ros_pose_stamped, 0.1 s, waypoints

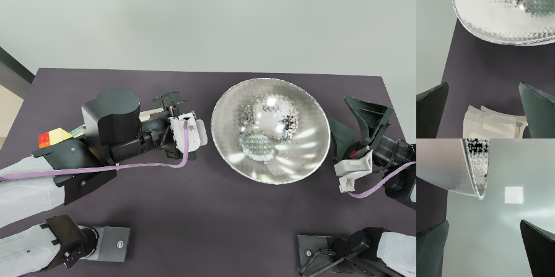R 314 -296 131, 61 79 -6, 4 5 100, 86. L 280 67 139, 55 -72 -43, -78 -25 -57, 86. Camera 55 0 561, 39 4 -92, 4 -100 -2
right_pose: {position: {x: 0.3135, y: -0.2958, z: 0.1308}, orientation: {x: 0.237, y: 0.689, z: 0.649, w: 0.219}}
right_gripper: {position: 0.0859}
left_pose: {position: {x: 0.2804, y: 0.0670, z: 0.1385}, orientation: {x: 0.589, y: -0.607, z: 0.530, w: 0.062}}
left_gripper: {position: 0.0863}

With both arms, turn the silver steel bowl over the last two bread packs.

right_pose: {position: {x: 0.3132, y: -0.2949, z: 0.1313}, orientation: {x: 0.239, y: 0.691, z: 0.646, w: 0.221}}
right_gripper: {position: 0.0866}
left_pose: {position: {x: 0.2566, y: 0.0456, z: 0.1318}, orientation: {x: 0.407, y: -0.705, z: 0.574, w: 0.084}}
left_gripper: {position: 0.0868}
